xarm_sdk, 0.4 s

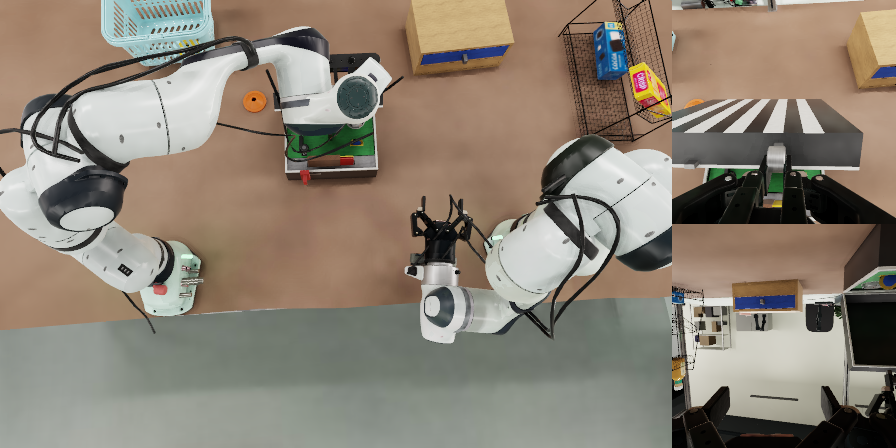R 94 -262 227, 99 -15 0, 15 99 0, 89. L 337 -37 298, 46 0 -89, -2 -100 -1, 18. Camera -156 16 1217, 20 0 -98, -6 -100 -1
right.set_servo_cartesian([93.7, -262.4, 227.5, -96.6, 89.8, -105.3])
right.set_gripper_position(850)
left.set_servo_cartesian([336.9, -37.0, 298.4, -179.6, -27.1, -1.3])
left.set_gripper_position(167)

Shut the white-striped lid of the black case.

right.set_servo_cartesian([93.7, -262.4, 227.4, -110.8, 89.7, -119.5])
right.set_gripper_position(846)
left.set_servo_cartesian([265.0, -35.5, 241.7, -179.9, -24.8, -1.6])
left.set_gripper_position(3)
